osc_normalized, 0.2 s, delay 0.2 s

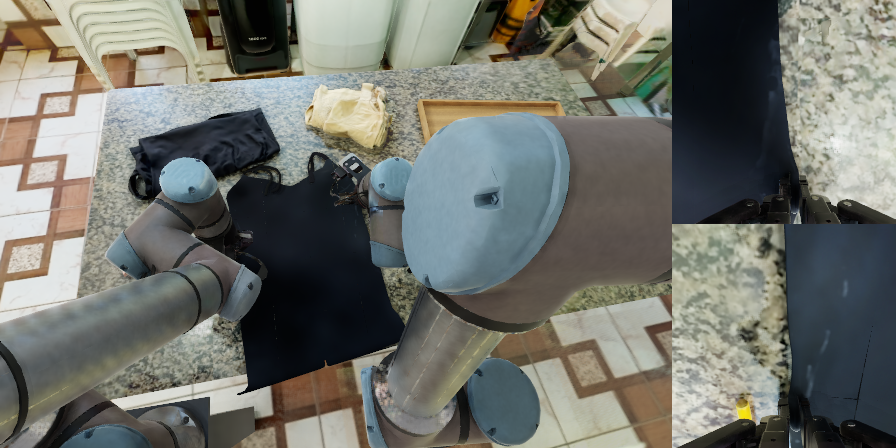R 488 -183 18, 42 1 -91, -2 100 0, 11. L 376 152 22, 1 0 -100, -1 100 0, 9. Camera 51 4 777, 44 -13 -89, -16 -98 7

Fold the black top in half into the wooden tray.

[-0.005, -0.002, 0.053, 0.000, 0.000, 0.000, 1.00, -0.003, 0.003, 0.049, 0.000, 0.000, 0.000, 1.00]
